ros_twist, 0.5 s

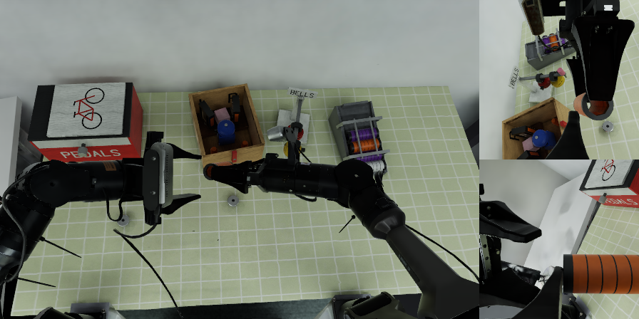R 257 -21 292, 24 92 -30, 41 -37 -83, 84. L 228 39 342, 23 -80 -56, -89 6 -46, 59. Camera -1 -7 909, 41 -6 -91, -5 -100 4

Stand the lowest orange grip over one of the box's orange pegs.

right_twist: {linear: {x: -0.001, y: 0.000, z: 0.000}, angular: {x: 0.00, y: 0.00, z: 0.00}}
right_gripper: {position: 0.073}
left_twist: {linear: {x: 0.024, y: -0.032, z: -0.026}, angular: {x: -0.02, y: 0.00, z: -0.02}}
left_gripper: {position: 0.060}
